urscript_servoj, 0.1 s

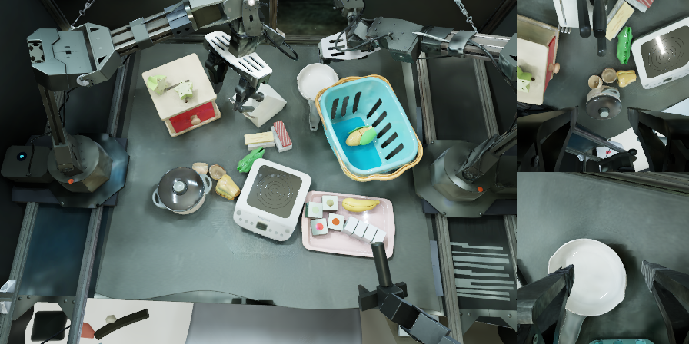R joints -40 2 27 -18 35 50, 299 -163 103, 42 24 -88, 26 -96 -14, 63. L joints 22 21 -27 -15 112 -29, 95 93 232, -32 20 -93, -68 -73 8, 55. Camera -314 6 909, 34 2 -94, 3 -100 -1
servoj([-0.6985, 0.0274, 0.4744, -0.3185, 0.6053, 0.8733]) # right
rq_move(0) # right
servoj([0.3862, 0.3712, -0.4626, -0.2615, 1.9611, -0.5054]) # left
rq_move(34) # left

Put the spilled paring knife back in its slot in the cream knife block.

halt
